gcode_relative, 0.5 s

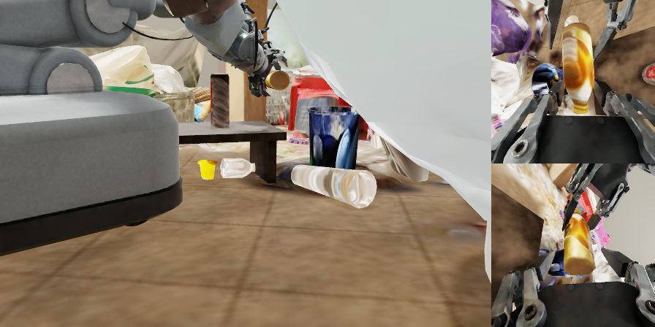R 443 -101 253, 89 28 -36, 43 -26 87, 90. L 470 -59 247, 0 -61 -79, -76 51 -40, 48. Camera -665 -1102 339, 69 70 -21, 71 -70 1

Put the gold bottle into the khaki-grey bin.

T1 G91 G1 X-44.6 Y-35.8 Z-6.9 A-1.9 B3.8 C-1.3 S90.0
T2 G91 G1 X14.5 Y55.3 Z3.7 A-0.1 B-0.1 C9.1 S5.8
